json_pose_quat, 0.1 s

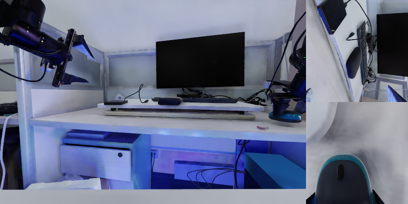R 424 -462 31, 48 1 -88, 0 -100 0, 55. L 404 191 186, 84 -44 -31, 27 -15 95, 80. Camera -50 -18 112, 100 1 -7, 1 -100 -1
{"right": {"position": [0.424, -0.462, 0.031], "rotation": [0.002, -0.968, -0.001, -0.250], "gripper": 0.055}, "left": {"position": [0.404, 0.191, 0.186], "rotation": [0.501, 0.692, 0.420, 0.307], "gripper": 0.080}}

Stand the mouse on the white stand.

{"right": {"position": [0.427, -0.457, 0.080], "rotation": [0.001, -0.966, -0.002, -0.258], "gripper": 0.040}, "left": {"rotation": [0.501, 0.693, 0.419, 0.307]}}
